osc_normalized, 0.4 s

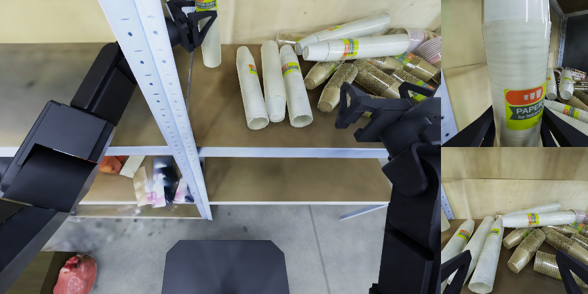R 471 -242 162, 100 0 -9, 0 -100 1, 99. L 711 57 170, 59 -79 16, -80 -60 -1, 45. Base. Camera 217 23 406, 49 0 -87, 0 -100 0

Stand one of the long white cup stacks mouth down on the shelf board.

[0.000, 0.000, 0.000, 0.000, 0.000, 0.000, -0.99, 0.058, -0.047, -0.070, -0.002, 0.010, -0.001, 0.21, 0.000, 0.000, 0.000]
